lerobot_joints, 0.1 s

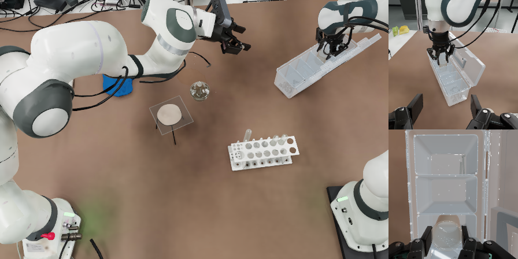R joints 6 19 -5 -119 2 140 57, 587 -522 106, 0 -1 -100, -85 -53 1, 47. L joints -46 29 -7 -90 -77 155 97, 489 -162 324, 9 -86 -50, -99 -11 0, 70. Camera -214 28 1117, 44 -1 -90, -6 -100 -2
{"right_j1.pos": 5.5, "right_j2.pos": 19.4, "right_j3.pos": -4.6, "right_j4.pos": -119.3, "right_j5.pos": 1.7, "right_j6.pos": 139.9, "right_j7.pos": 57.3, "right_grip.pos": 53, "left_j1.pos": -46.5, "left_j2.pos": 29.5, "left_j3.pos": -7.2, "left_j4.pos": -90.4, "left_j5.pos": -76.9, "left_j6.pos": 154.9, "left_j7.pos": 96.7, "left_grip.pos": 79}

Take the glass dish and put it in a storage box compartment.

{"right_j1.pos": 5.4, "right_j2.pos": 20.5, "right_j3.pos": -4.5, "right_j4.pos": -119.5, "right_j5.pos": 2.2, "right_j6.pos": 141.3, "right_j7.pos": 56.9, "right_grip.pos": 8, "left_j1.pos": -46.5, "left_j2.pos": 29.5, "left_j3.pos": -7.2, "left_j4.pos": -90.4, "left_j5.pos": -76.9, "left_j6.pos": 154.9, "left_j7.pos": 96.7, "left_grip.pos": 79}
